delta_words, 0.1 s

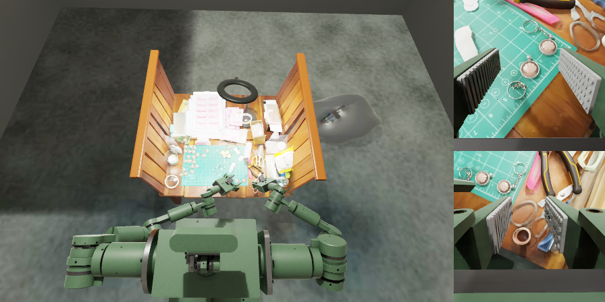R 216 1375 404, -18 91 38, 90 0 44, 34. L 90 1433 432, 51 73 45, 66 0 -75, 60. Camera 1487, 2 91 41, 100 -2 0

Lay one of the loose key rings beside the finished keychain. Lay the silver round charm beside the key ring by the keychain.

R up 2 tipaway 0 open 2 L left 1 up 1 near 1 tipaway 0 open 1
